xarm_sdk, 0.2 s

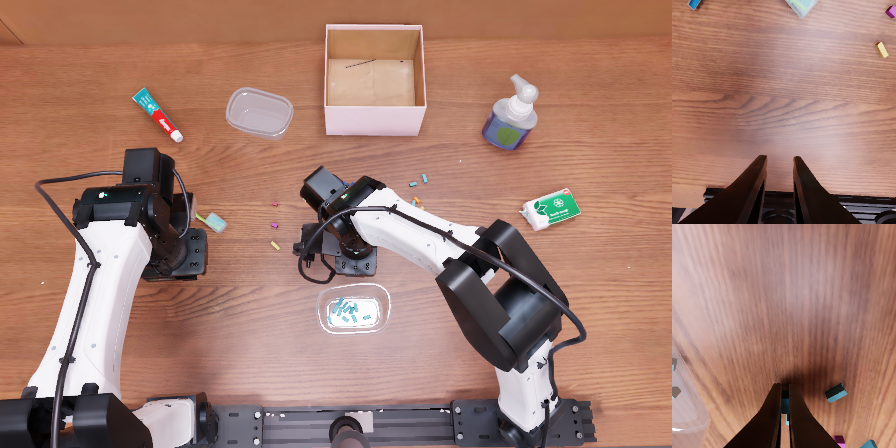R 276 -6 20, -1 -1 -100, 100 -8 -1, 4. L 231 260 140, 0 -1 -100, 4 -100 1, 19. Camera 24 31 909, 34 0 -94, -2 -100 0
right.set_servo_cartesian([276.0, -5.7, 20.2, -179.2, 0.8, 85.6])
right.set_gripper_position(42)
left.set_servo_cartesian([230.7, 259.8, 140.3, 179.5, 0.2, 2.5])
left.set_gripper_position(174)

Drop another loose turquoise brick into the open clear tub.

right.set_servo_cartesian([279.5, -3.2, 62.1, -182.7, -3.0, 85.6])
right.set_gripper_position(26)
left.set_gripper_position(182)
